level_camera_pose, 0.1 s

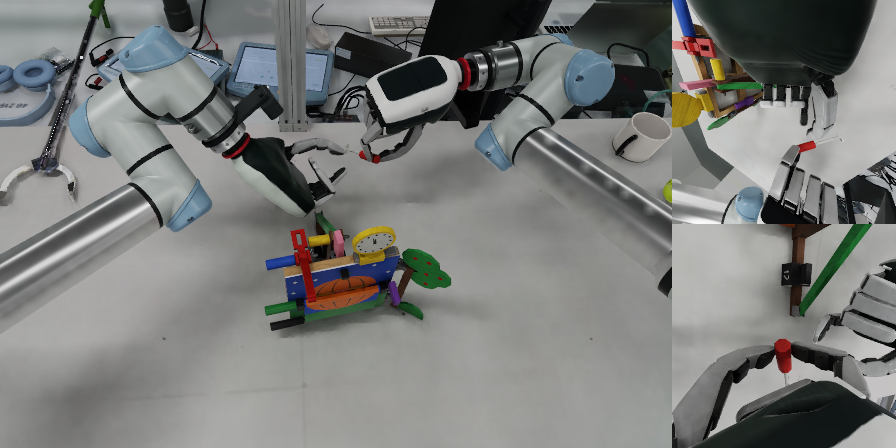R 98 622 528, -37 90 -24, -89 -42 -20, 16, tips 24 112 201, 29 140 203, 11 102 144, -14 105 142, -31 108 141. L 39 628 526, 88 11 46, 18 82 -54, 25, tips -29 101 210, -31 139 211, -15 98 148, 10 103 143, 26 109 141. Camera 804, 4 85 52, 100 -4 0
R524656382463590476411458480016t500500500i500500500m500500500r500500500l500500500 L510657382588511546518582446025t500500500i500500500m500500500r500500500l500500500

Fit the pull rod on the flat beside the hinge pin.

R524655382463590476411458480000 L510657382588512546517582445030i500499500
